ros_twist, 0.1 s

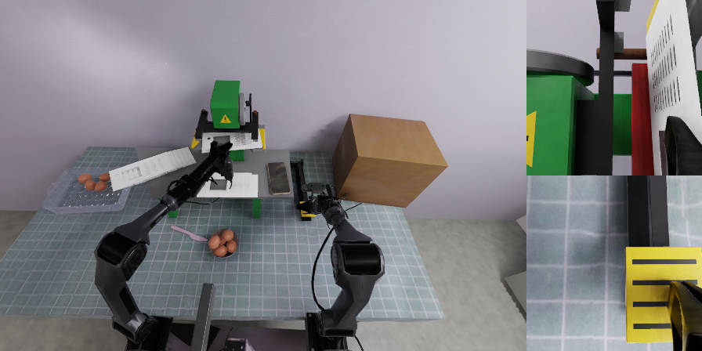R 416 -288 85, 47 1 -88, 2 -100 0, 0. L 542 46 310, 87 -50 2, 1 -2 -100, 2. Camera -69 -65 893, 63 -2 -78, 0 -100 3

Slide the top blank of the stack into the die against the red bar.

right_twist: {linear: {x: 0.000, y: 0.000, z: 0.000}, angular: {x: 0.00, y: 0.00, z: 0.00}}
right_gripper: {position: 0.000}
left_twist: {linear: {x: 0.001, y: -0.006, z: 0.000}, angular: {x: 0.00, y: 0.00, z: 0.00}}
left_gripper: {position: 0.000}
